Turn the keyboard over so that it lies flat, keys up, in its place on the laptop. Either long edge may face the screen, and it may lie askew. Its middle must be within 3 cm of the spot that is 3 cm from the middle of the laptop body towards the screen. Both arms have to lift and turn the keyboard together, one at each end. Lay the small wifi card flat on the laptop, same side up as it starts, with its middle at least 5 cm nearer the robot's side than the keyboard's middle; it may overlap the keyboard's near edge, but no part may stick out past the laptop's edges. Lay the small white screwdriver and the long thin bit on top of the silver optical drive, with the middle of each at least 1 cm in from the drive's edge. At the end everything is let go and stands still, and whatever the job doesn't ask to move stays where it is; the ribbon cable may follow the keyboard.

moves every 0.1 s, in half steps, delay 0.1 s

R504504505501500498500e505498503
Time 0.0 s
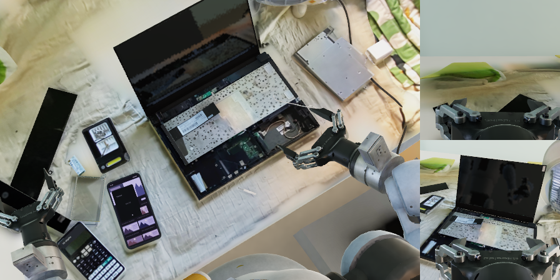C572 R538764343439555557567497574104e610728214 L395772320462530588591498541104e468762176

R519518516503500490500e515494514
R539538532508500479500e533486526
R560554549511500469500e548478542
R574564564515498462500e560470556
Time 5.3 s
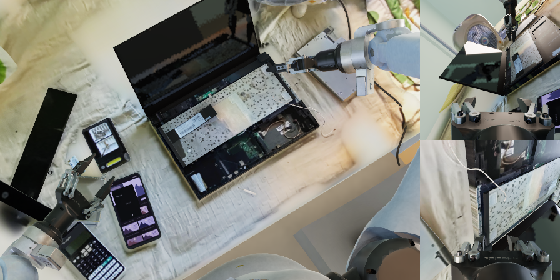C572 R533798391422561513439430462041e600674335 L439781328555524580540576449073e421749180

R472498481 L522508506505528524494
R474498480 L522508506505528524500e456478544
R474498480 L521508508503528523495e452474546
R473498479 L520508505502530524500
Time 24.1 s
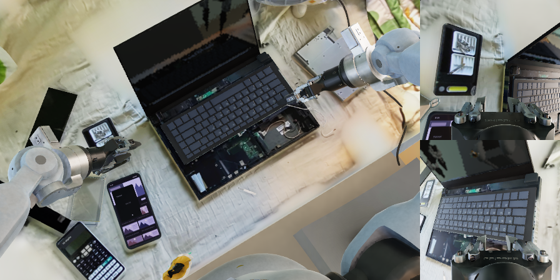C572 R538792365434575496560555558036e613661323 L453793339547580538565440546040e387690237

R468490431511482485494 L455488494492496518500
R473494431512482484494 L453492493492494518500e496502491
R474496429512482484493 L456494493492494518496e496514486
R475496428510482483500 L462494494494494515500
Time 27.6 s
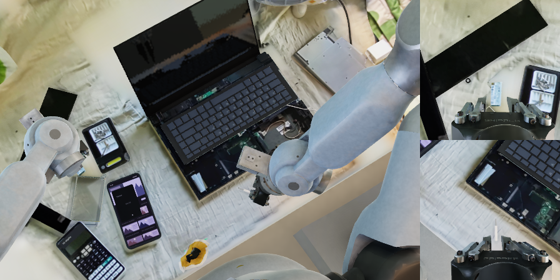C572 R520801315483598506537501593018e580654341 L417800332490598515578499563036e392699242

R496524502 L497526498
R498516503 L498518499
R498510503 L498512499
R498508503 L499510497
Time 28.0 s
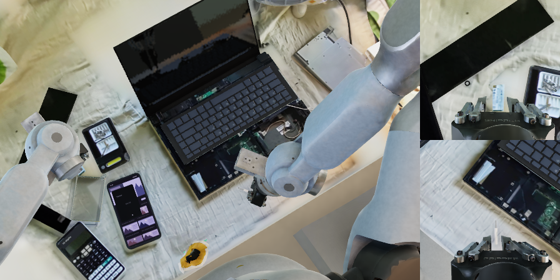C572 R520805315483598506537500593018e576658343 L416805332490598515578499562036e392701243

R497506501500500500489 L499510497497502501471
R498506499498500499489 L498508499497502501471
R500504500498500499487 L501504498500500500474
R500502500500500500494 L499504497500500500490
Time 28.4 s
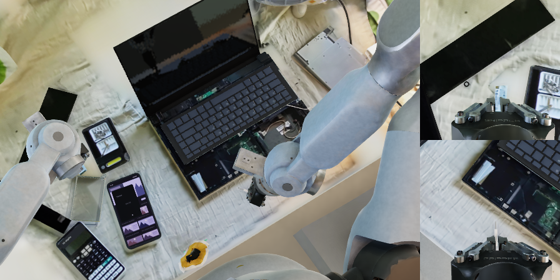C572 R519806315483598506537501593005e575659343 L416806333489598514579499562009e393702243

L500504496500500500493
L500502496498500499493
L500502496498500499493
R501494498 L499496497
R501488498 L499488497
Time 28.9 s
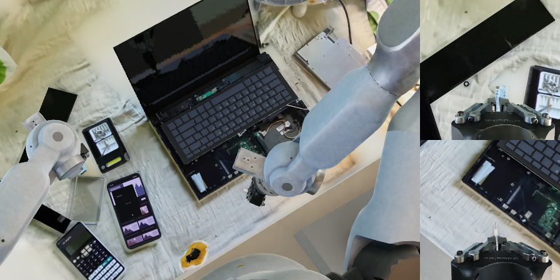C572 R519806315483598506537501593004e576659343 L416806332490598514578499562008e393702243

R500472500 L498472499
R499462502 L498458503
R497450501 L498444508
R500444500 L499438506
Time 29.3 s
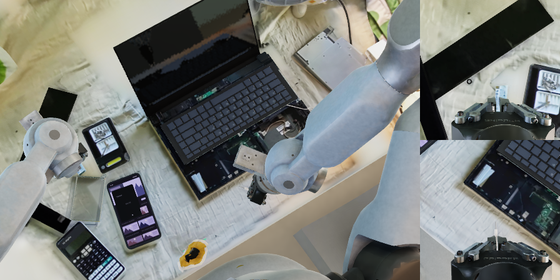C572 R520801315483598506537500593004e578655341 L416801331490599513578500562008e392700243

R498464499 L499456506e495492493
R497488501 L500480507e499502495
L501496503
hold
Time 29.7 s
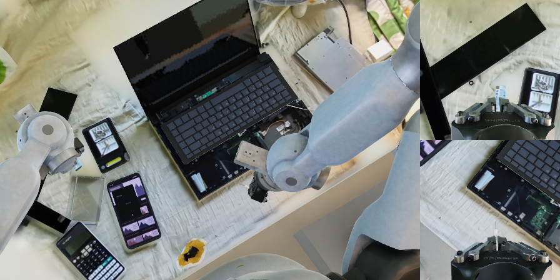C572 R519795315483598506537501593004e582650338 L416795332490599514578500562008e391698242

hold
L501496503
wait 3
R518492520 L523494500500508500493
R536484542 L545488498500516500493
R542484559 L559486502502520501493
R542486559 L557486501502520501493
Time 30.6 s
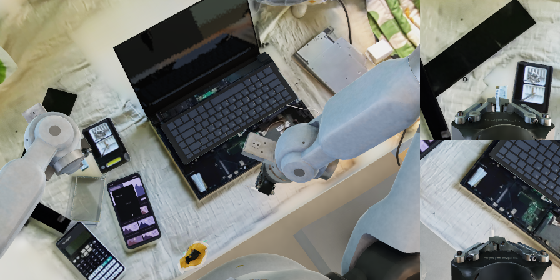C572 R524793320483598505536501593000e589647334 L422793332491599515582499557008e391698243

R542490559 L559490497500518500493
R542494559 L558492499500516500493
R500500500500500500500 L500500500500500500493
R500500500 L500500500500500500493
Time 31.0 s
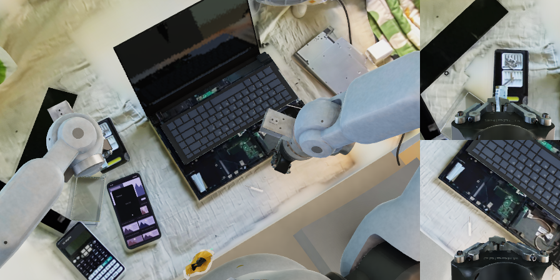C572 R531791330483598506537501593000e597643329 L432792332493598516588499548008e393698245

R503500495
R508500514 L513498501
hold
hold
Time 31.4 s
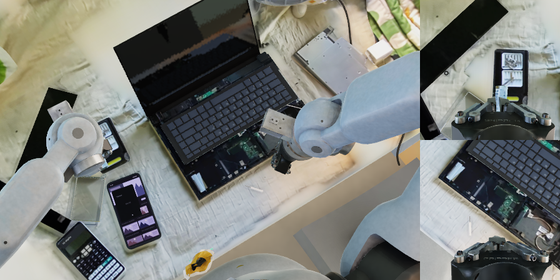C572 R531791329483598505536502593000e596644329 L432792332493598516588499548008e393697245

hold
R490514485500498500514
R481528468502498501508
R479536453500498500509
R477538447e455538538
R477536452498496499508
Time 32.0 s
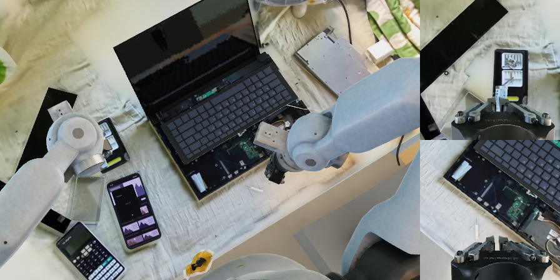C572 R528797324483598507536500593009e592649334 L432792332493598516588499548008e393697245

R479536453498494499507
R484534468498498499505
R492532482
R496522495
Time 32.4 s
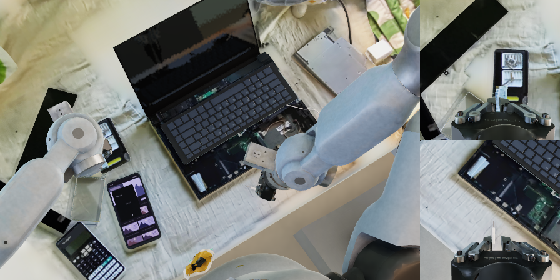C572 R524803317483598506534500594016e583656340 L432792332493598516588499548008e393697245

R498514499
R497510501
R498510499
R498506499500500500490
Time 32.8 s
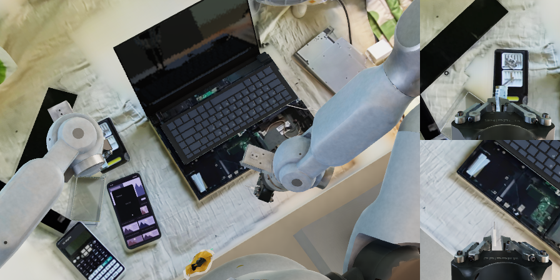C572 R523806317483598506534500594017e581658341 L432792332493598516588499548008e393697245

R501508498500500500490
R503504499500500500488
R502502497500500500495
R503500495
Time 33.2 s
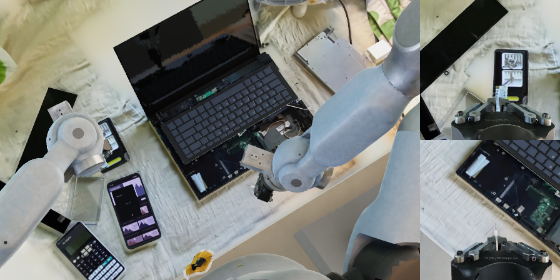C572 R523806318483598507534500594004e581658341 L432792332493598516588499548008e393697245

R503500495
R502500497
R502492497
R501486498
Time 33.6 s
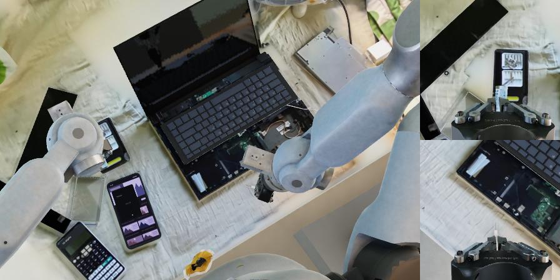C572 R524806318483598507534500594004e581658341 L432792332493598516588499548008e393697245

R499472497
R499462497
R498452496
R499446497
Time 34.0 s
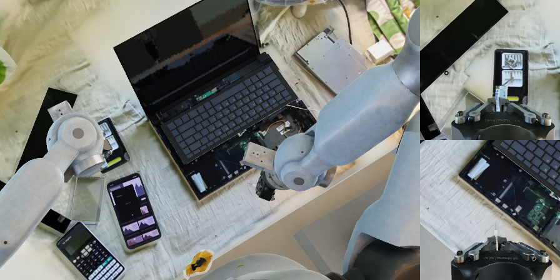C572 R524800318483598507534499594004e584654339 L432792332493598516588499548008e393697245

R497466498e528480479
R497488498
hold
hold
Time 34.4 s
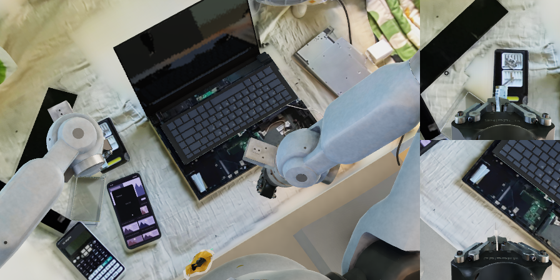C572 R524795317483598506534500594004e589650335 L432792332493598516588499548008e393697245

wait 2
R517490519 L519500499500506500509
R532482540 L538498499500512500500
R539482557 L549498499500516500500
R539486560 L547498499500516500500
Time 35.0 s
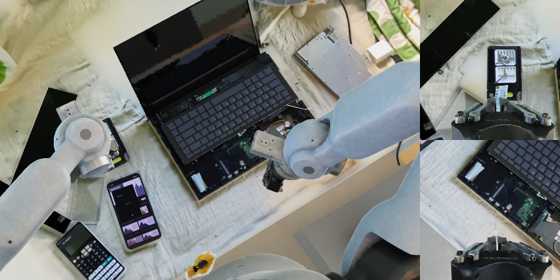C572 R528792321483598505533500594004e594647332 L437792332493598516590499543008e393697247

R542490559e508458475 L547500499500516500500e509480524
R542494559e495458481 L547500499500514500500e511478525
R544496563 L545498498500512500500
R545496561 L548500498500512500500
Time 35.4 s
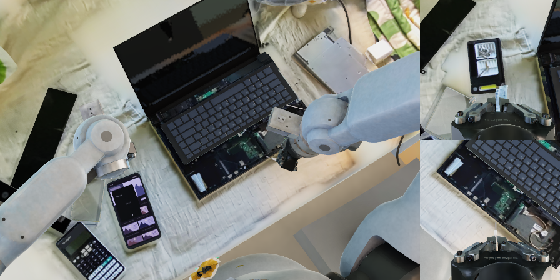C572 R536791332483598505533501594004e598640326 L446791331495598517594499533008e396695251

R543498562 L548500498500512500506
R543498562 L548500498500510500500
R544498560 L545500498500510500500e517488526
R545498561 L548502498500510500500e519486527
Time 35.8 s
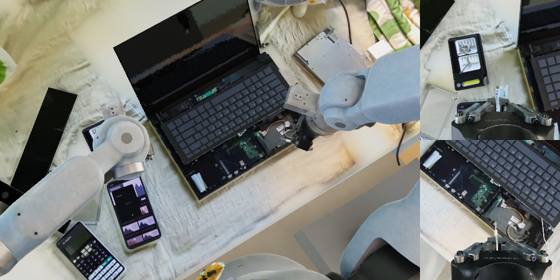C572 R544790343483598505533501594004e599637323 L456791331496598517597499526008e399695255

R544500560 L545500498500512500500
R544500563 L548500498500514500500
R544498563 L547500499500512500500
R545498561 L549500499500512500500
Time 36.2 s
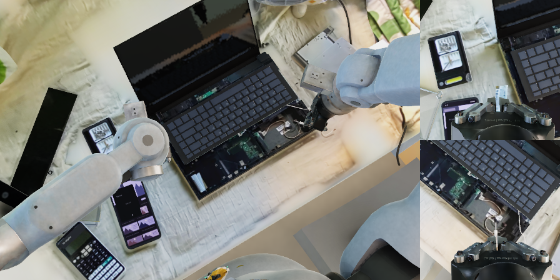C572 R553791353483598505533501594004e600637323 L465791331497598518598499518008e402694260

R544498560 L548502498500510500500
R545500558 L546502497498510499500
R547502558 L546504497498510499505
R547502558 L546506497500510500500
